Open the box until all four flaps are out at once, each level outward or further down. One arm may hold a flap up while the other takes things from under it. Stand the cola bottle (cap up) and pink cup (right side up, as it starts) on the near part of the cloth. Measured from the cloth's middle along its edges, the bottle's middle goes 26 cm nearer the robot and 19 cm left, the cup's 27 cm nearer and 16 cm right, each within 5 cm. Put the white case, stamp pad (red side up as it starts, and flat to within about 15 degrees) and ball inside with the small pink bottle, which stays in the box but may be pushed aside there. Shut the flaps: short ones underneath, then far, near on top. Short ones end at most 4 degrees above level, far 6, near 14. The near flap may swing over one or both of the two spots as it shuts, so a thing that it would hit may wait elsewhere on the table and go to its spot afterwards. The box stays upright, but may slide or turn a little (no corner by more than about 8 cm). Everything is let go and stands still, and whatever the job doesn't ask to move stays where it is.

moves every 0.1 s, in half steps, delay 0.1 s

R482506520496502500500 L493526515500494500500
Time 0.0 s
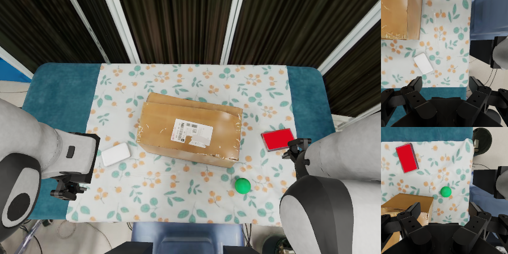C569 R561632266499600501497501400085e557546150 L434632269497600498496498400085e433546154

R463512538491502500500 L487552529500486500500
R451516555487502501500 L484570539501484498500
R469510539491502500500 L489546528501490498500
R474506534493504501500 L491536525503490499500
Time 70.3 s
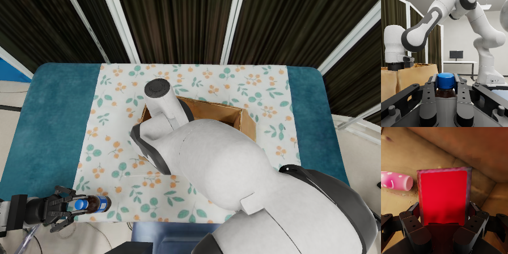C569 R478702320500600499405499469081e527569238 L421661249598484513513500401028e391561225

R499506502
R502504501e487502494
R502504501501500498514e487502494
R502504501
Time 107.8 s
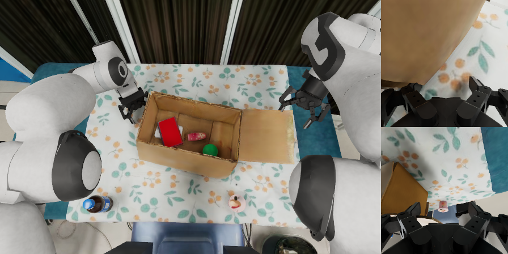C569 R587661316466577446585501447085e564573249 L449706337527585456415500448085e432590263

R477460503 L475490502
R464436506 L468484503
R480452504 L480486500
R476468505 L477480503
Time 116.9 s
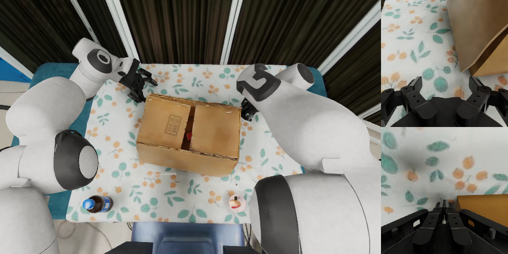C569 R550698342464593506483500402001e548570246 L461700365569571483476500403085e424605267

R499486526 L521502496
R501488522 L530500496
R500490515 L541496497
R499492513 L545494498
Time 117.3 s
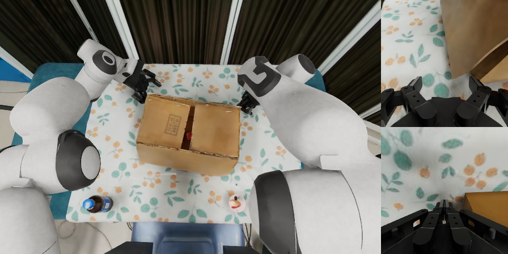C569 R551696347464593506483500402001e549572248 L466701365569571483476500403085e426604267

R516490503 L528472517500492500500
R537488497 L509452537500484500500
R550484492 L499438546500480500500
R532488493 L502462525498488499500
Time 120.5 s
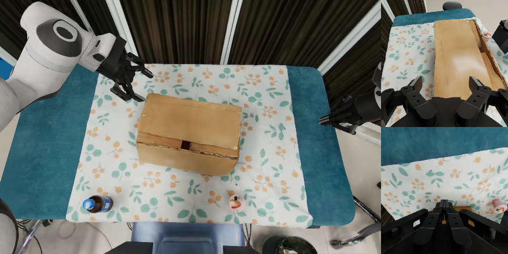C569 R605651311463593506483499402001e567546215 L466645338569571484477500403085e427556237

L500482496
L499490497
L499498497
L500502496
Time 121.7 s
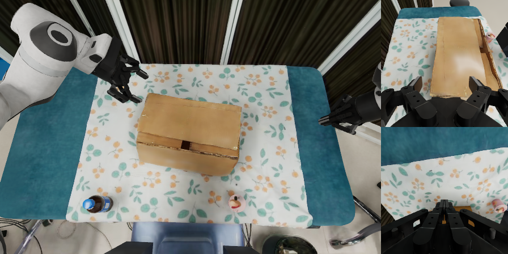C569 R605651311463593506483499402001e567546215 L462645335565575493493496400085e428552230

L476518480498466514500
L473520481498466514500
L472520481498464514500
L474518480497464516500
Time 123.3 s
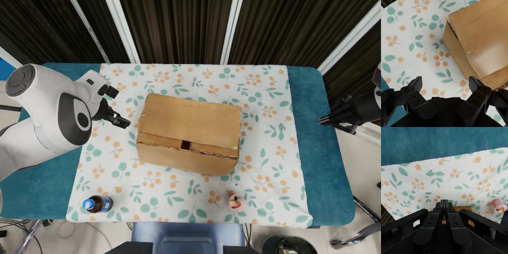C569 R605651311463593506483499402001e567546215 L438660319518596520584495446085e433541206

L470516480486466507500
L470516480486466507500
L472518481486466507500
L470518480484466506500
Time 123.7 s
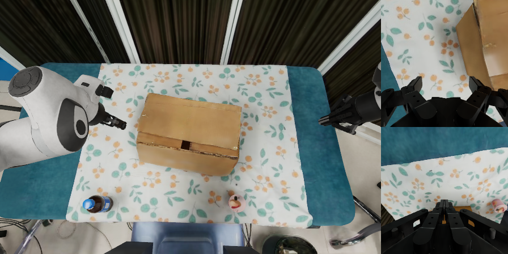C569 R605651311463593506483499402001e567546215 L432664314509599513595495470085e432541206

L471518482484466506500
L470516484485466504500
L474518484485466504500
L477518483485466504500
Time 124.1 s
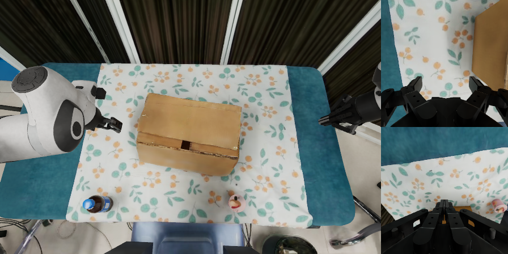C569 R605651311463593506483499402001e567546215 L426668309504600503600496496085e431542208

L486520483485466504500
L490520482486466502500
L499522482486466498500
L502522481486466496500
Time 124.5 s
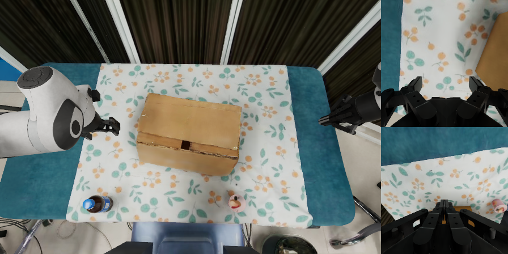C569 R605651311463593506483499402001e567546215 L424672305503600493597498523085e430543211

L513524482485466493500
L517524481485466493500
L521524483485466493500
L521524483488466492500
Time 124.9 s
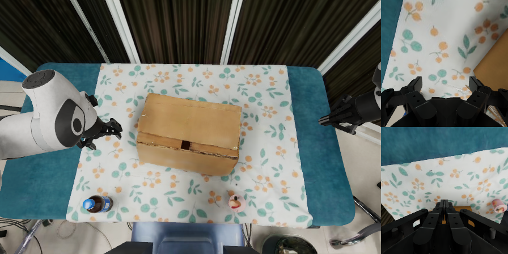C569 R605651311463593506483499402001e567546215 L427677300510598484588498547085e430544215

L523524482488466492500
L522524479488466492500
L522524479489466491500
L522524481490464489500
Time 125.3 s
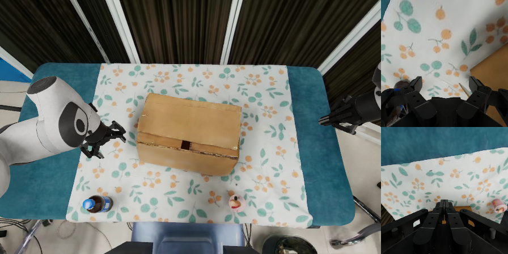C569 R605651311463593506483499402001e567546215 L432682295521596480573499568085e429545218

L522526481491464487500
L521526483491466487500
L521526483493466486500
L521526483495466487500
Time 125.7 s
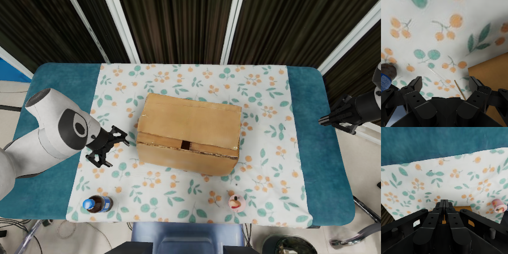C569 R605651311463593506483499402001e567546215 L436687291535592480552499585085e428546220

L522528481495464487500
L522528481495464487500
L514516493499480493500
L511512494499484493500
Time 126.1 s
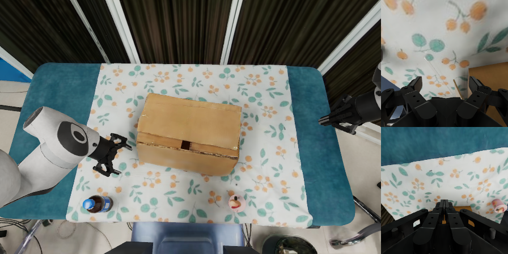C569 R605651311463593506483499402001e567546215 L440692287546588486532499595085e427546221

L514512493497480492500
L513516486498478490500
L505512494500488496500
L506506501500492496500
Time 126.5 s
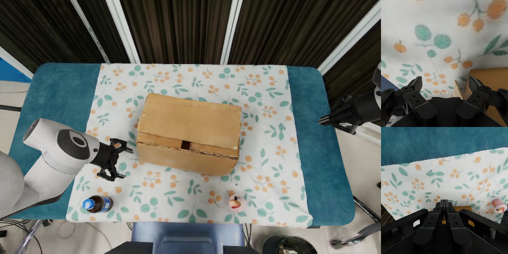C569 R605651311463593506483499402001e567546215 L442694285552585490520499598085e427547222

L509508500498488495500
L510512493499486493500
L508512493500486496500
L506510496500486496500
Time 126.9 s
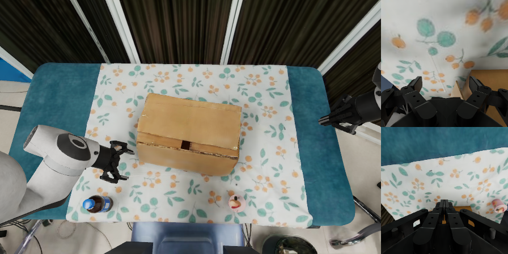C569 R605651311463593506483499402001e567546215 L444696284556583494511500599085e427547223

L505508498499492497500
L502506501
L500502504
L498500504
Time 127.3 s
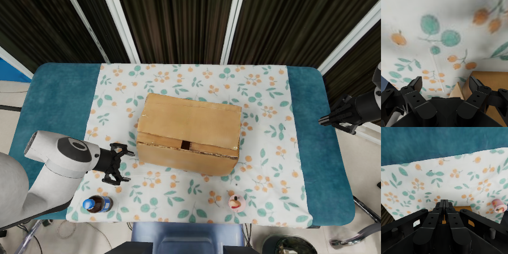C569 R605651311463593506483499402001e567546215 L444697283557582495507501600085e427547223

hold
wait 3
L524506500
L547508499
L560506490
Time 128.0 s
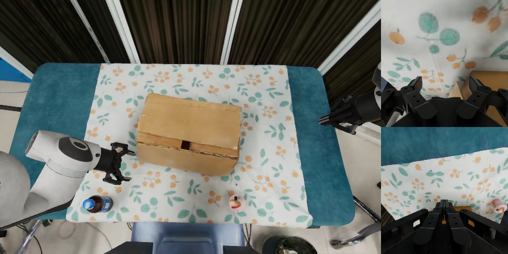C569 R605651311463593506483499402001e567546215 L449697283557582495507501600085e428547222

L551498479
L521466444
L502438413
L492410406
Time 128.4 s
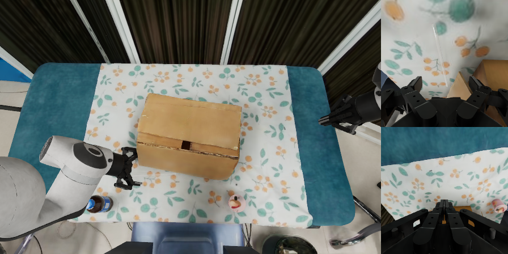C569 R605651311463593506483499402001e567546215 L455693274557582495507501600085e432544212

L492400422
L494392451
L496388461
L498386486
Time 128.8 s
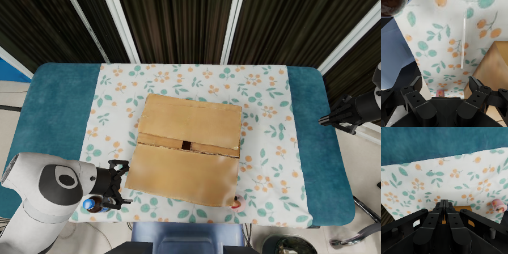C569 R605651311463593506483499402001e567546215 L453671262557582496507500600085e437540181

L500386504
L506394536
L508402554
L511432562
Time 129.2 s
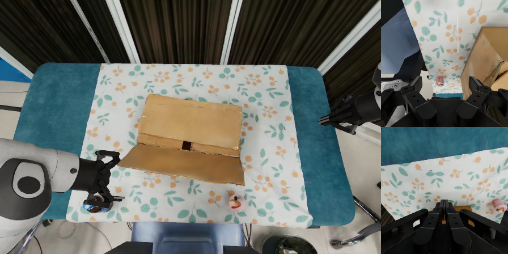C569 R605651311463593506483499402001e567546215 L454648269557582497507500600085e440542167

L510458560
L510472560
L508478541
L509486544
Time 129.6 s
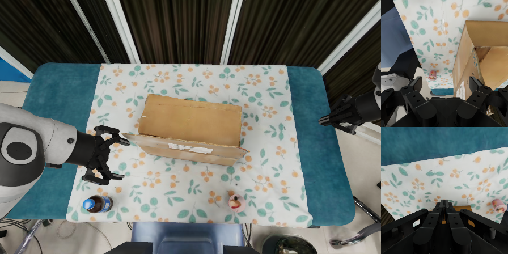C569 R605651311463593506483499402001e567546215 L456641281557582496507500600085e438540176

L511496553
L515498575
L513498554
L516506542
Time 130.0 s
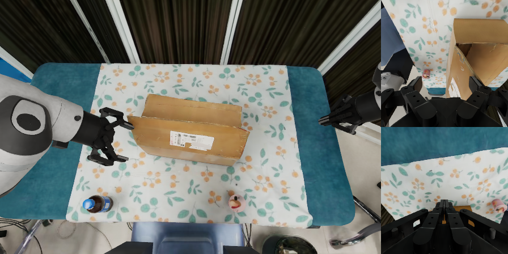C569 R605651311463593506483499402001e567546215 L458640293557582495507501600085e436539187

L523514546
L534520566
L524516548
L518520539
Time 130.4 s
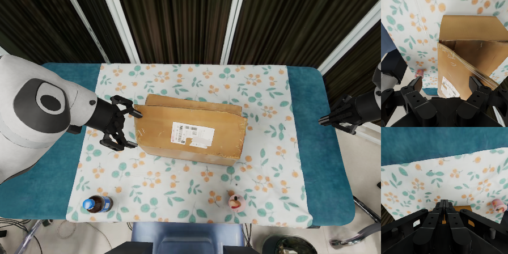C569 R605651311463593506483499402001e567546215 L463644303557582495507501600085e435540198

L519526540
L530540555
L522532543
L514530533
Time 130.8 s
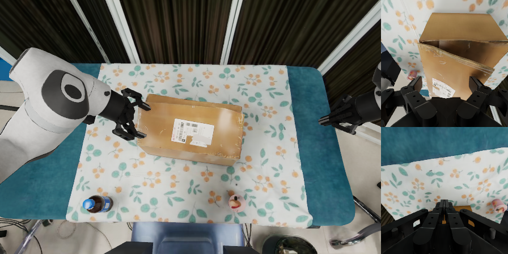C569 R605651311463593506483499402001e567546215 L468651312557582495507501600085e433542209

L513534530
L514540528
L507536519
L498510504
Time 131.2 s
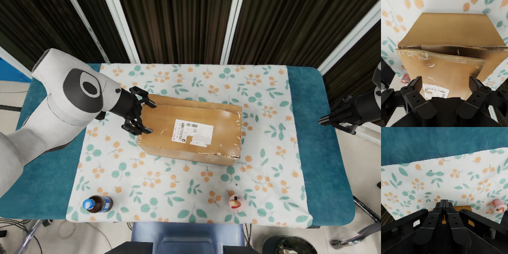C569 R605651311463593506483499402001e567546215 L470658317557582495507501600085e433544216

hold
L492474499
L485446500
L468442479499500502475
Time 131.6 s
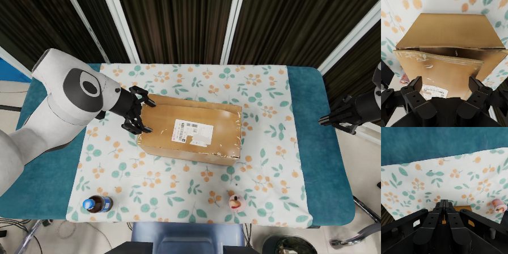C569 R605651311463593506483499402001e567546215 L468654317557582496507500600085e433544214

L456460456500500504475
L462486454500498504479
L467492452500498504488
L463496450500500504500
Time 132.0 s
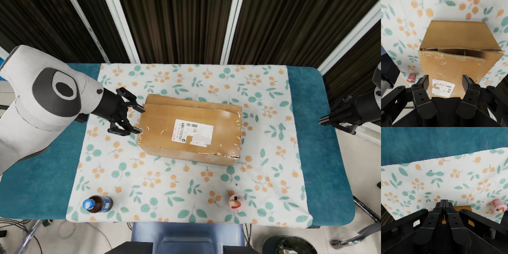C569 R605651311463593506483499402001e567546215 L461648309555584497506500600060e433541204

L453500439499500506500
L470498460
L475496462500500504500
L469500457500500504500
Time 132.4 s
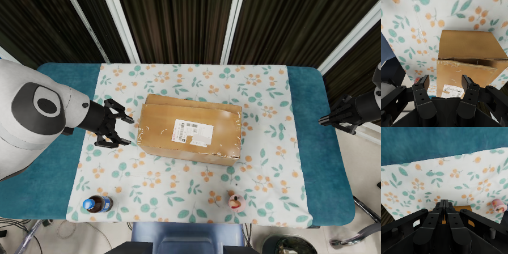C569 R605651311463593506483499402001e567546215 L454648301552585497505500600059e434539195

L451502438499498506500
L471496458
L475496462500500504500
L467500457500500504500
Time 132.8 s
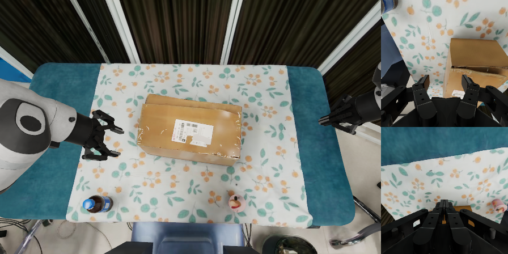C569 R605651311463593506483499402001e567546215 L446648292549587498504500600059e436539187

L451500438499498506500
L471496458
L476498465500500504500
L467502457500500504500
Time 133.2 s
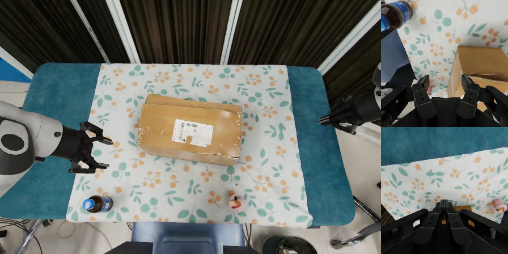C569 R605651311463593506483499402001e567546215 L439648283546589498503500600059e438540178

L449500438499498506500
L471496458
L476498465500500504500
L469502457499500506500
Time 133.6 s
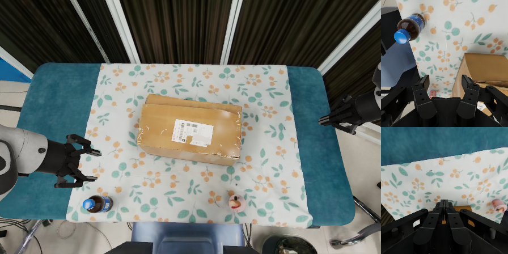C569 R605651311463593506483499402001e567546215 L432648275543590499502500600059e440541171

L451500438499498506500
L471496458
L474498464501500503500
L467502457499500506500
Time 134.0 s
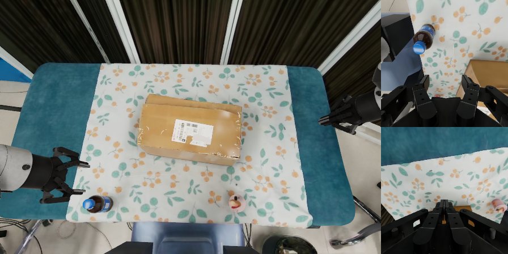C569 R605651311463593506483499402001e567546215 L425648266540592499501500600059e444543164

L456500443499498506500
L473498457
L482498472501500503500
L481502474
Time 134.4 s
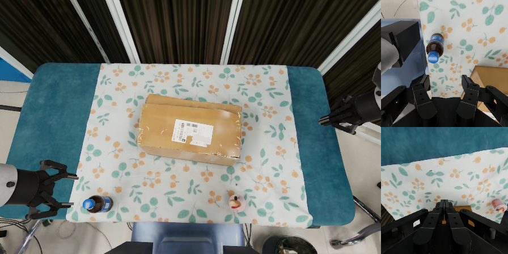C569 R605651311463593506483499402001e567546215 L418649258537593499500500600059e447545158

L476500470501500503500
L484500473
L489498482499500502500
L490498484
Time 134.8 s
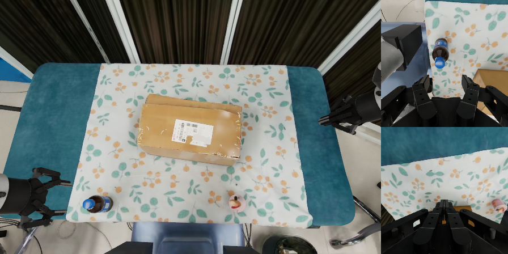C569 R605651311463593506483499402001e567546215 L414649253536593500500500600059e449547156

L490498484
L491500485499500502500e517506497
L491500485e519506497
L491500485
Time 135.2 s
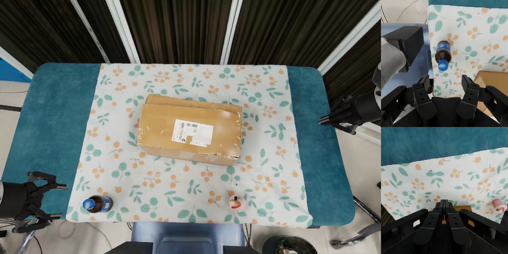C569 R605651311463593506483499402001e567546215 L412649251535594500500500600059e450547156

L498498490
L500498496
hold
hold
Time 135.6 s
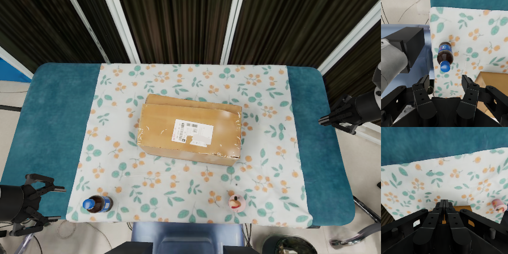C569 R605651311463593506483499402001e567546215 L411649250535594500500500600059e452548156

hold
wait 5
L511524500
L523548502
L527564503
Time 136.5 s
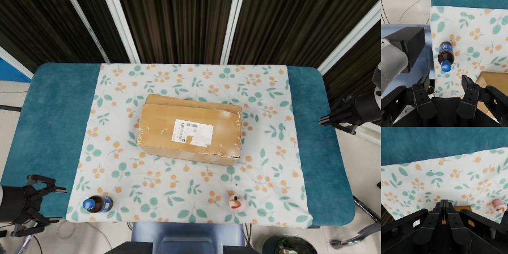C569 R605651311463593506483499402001e567546215 L413653249535594499500501600059e451547156

L522558505
L511532505
L511528505
L509528504
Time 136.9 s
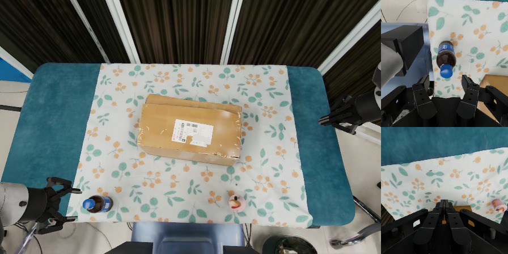C569 R605651311463593506483499402001e567546215 L417661249535594500500501600059e449546158

L509532504
L507526503
L507518503
L507518503e506496516
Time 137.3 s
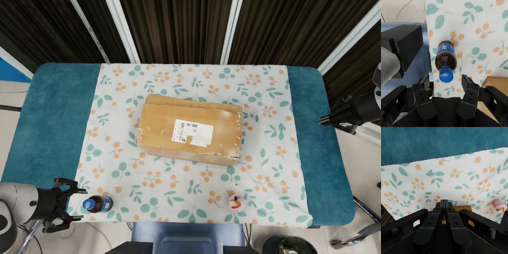C569 R605651311463593506483499402001e567546215 L419666249535594500500501600059e447545160

L503512503e507496514
L501512503
L501512503
L504516502
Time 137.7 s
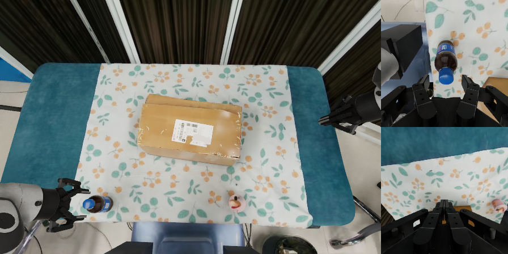C569 R605651311463593506483499402001e567546215 L419668249535594500500501600059e447544162

L505518502
L503510503502500501460
L501504503501500503460
L499500502500500500460
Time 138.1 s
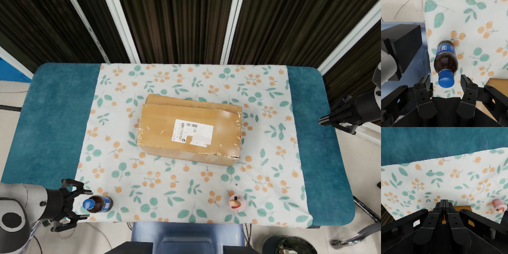C569 R605651311463593506483499402001e567546215 L420670250534594500500500600046e446544163

L500500500500500500460
L500500500500500500464
L499502502500500500472
L499502502500500500472
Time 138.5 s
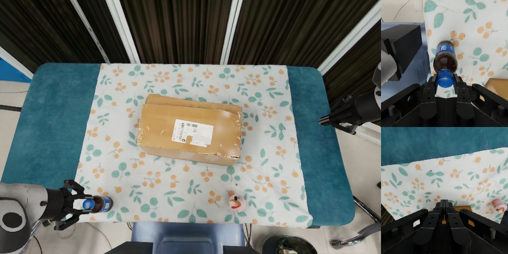C569 R605651311463593506483499402001e567546215 L420670250534594500500500600028e447544163

L499502502500500500472
hold
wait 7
L501474498
L501446498
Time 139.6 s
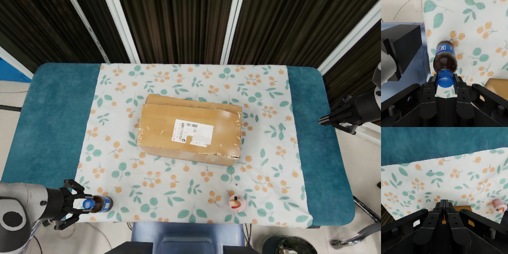C569 R605651311463593506483499402001e567546215 L420670250534594500500500600028e447544162

L521428507500510500490
L544432515500522500490
L564470523498528499490
L568494524498530499490
